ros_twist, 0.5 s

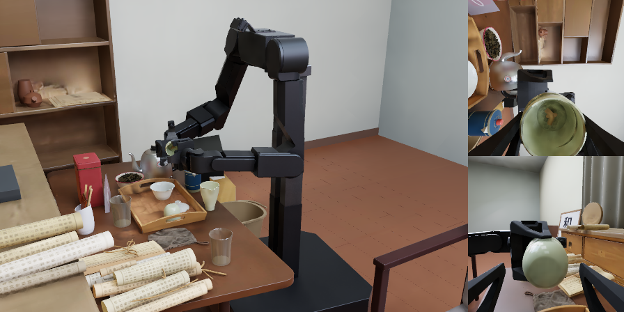R 463 -15 247, 17 93 33, 98 -18 -1, 84. L 470 17 253, 27 -96 0, 1 0 100, 58. Base. Camera 846 1667 838, -33 -88 -34, -94 35 0

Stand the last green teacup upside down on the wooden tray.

right_twist: {linear: {x: 0.007, y: 0.036, z: 0.001}, angular: {x: 0.01, y: 0.01, z: 0.00}}
right_gripper: {position: 0.082}
left_twist: {linear: {x: 0.000, y: 0.000, z: 0.000}, angular: {x: 0.00, y: 0.00, z: 0.00}}
left_gripper: {position: 0.043}
cmd_vel: {linear: {x: 0.000, y: 0.000}, angular: {z: 0.000}}
